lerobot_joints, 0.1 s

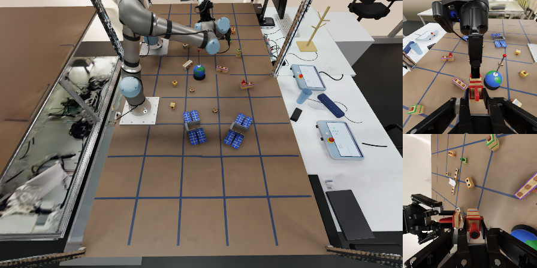R joints 105 -71 95 -113 -46 -2, 502 83 236, -18 68 -71, 19 -69 -70, 31. L joints -78 -86 -122 -59 45 87, 486 145 255, 19 -69 -70, -97 -25 -1, 30. Camera 434 -1131 991, -1 49 -87, 100 -1 -1
{"right_j1.pos": 104.9, "right_j2.pos": -70.6, "right_j3.pos": 95.0, "right_j4.pos": -113.4, "right_j5.pos": -46.0, "right_j6.pos": -1.7, "right_grip.pos": 35, "left_j1.pos": -77.8, "left_j2.pos": -85.9, "left_j3.pos": -121.9, "left_j4.pos": -59.3, "left_j5.pos": 45.2, "left_j6.pos": 86.8, "left_grip.pos": 35}

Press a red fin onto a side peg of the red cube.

{"right_j1.pos": 104.9, "right_j2.pos": -70.6, "right_j3.pos": 95.0, "right_j4.pos": -113.4, "right_j5.pos": -46.0, "right_j6.pos": -1.7, "right_grip.pos": 0, "left_j1.pos": -78.4, "left_j2.pos": -86.5, "left_j3.pos": -122.2, "left_j4.pos": -57.9, "left_j5.pos": 45.6, "left_j6.pos": 85.6, "left_grip.pos": 0}
